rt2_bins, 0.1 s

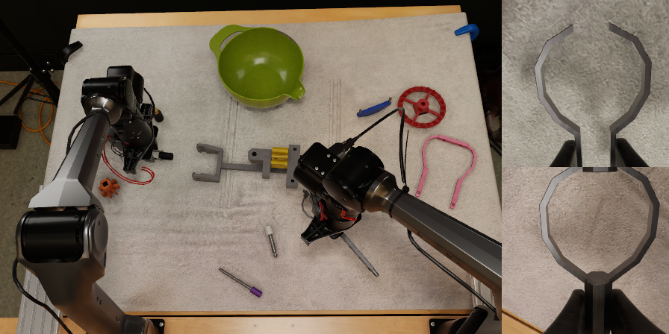R 190 -74 120, 0 0 -100, 61 -79 0, 14. L 367 289 53, -2 -5 -100, 99 -17 -1, 20. Camera -33 17 968, 37 6 -93, 0 -100 -7

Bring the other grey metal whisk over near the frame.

0 133 125 130 128 129 114 255 128 128 128 128 128 118 255
